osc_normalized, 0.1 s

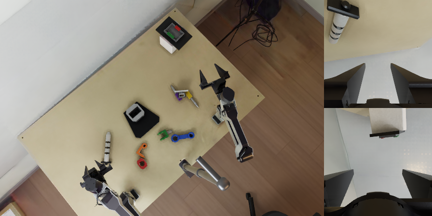R 229 -420 170, 96 -28 -1, 28 95 12, 88. L 257 358 129, 81 -5 -59, 15 98 12, 49. Camera 44 72 1495, 14 -13 -98, -66 -75 0

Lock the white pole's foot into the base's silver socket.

[0.000, 0.000, 0.000, 0.000, 0.000, 0.000, -1.00, 0.016, -0.015, -0.025, 0.035, 0.097, -0.037, -0.09]
